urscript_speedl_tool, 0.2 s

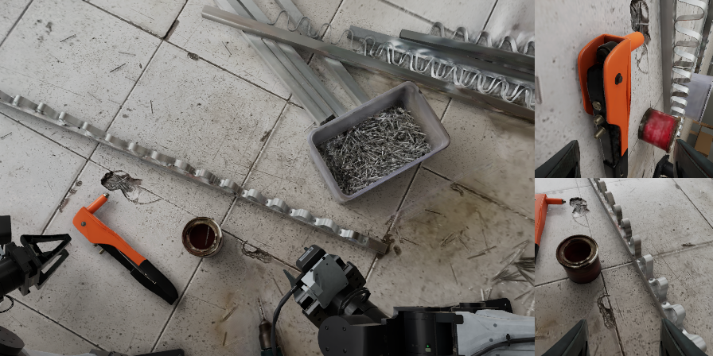R 52 848 44, -59 55 59, 70 -2 72, 45. L -380 979 83, 68 53 51, 37 -85 38, 59. Camera 1049, 0 98 21, 100 0 0

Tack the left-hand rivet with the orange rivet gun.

speedl(in_tool([0.000, 0.000, 0.000, 0.00, 0.00, 0.00]), a=5) # right
rq_move(139) # right
speedl(in_tool([-0.005, 0.060, -0.043, 0.00, 0.00, 0.00]), a=5) # left
rq_move(103) # left
